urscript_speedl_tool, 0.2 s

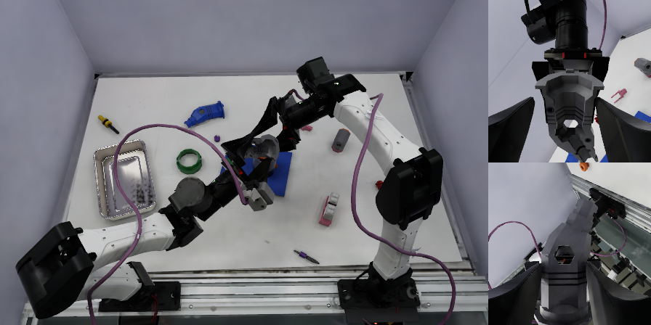R 39 702 457, -85 50 -16, 52 75 -41, 51. L 39 673 418, 77 -24 59, 54 74 -39, 70. Camera 969, 0 87 50, 100 -1 0

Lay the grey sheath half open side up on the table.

speedl(in_tool([0.001, 0.001, -0.002, 0.00, 0.00, 0.00]), a=5) # right
rq_move(226) # right
speedl(in_tool([0.003, 0.002, 0.003, -0.04, -0.01, 0.00]), a=5) # left
rq_move(45) # left
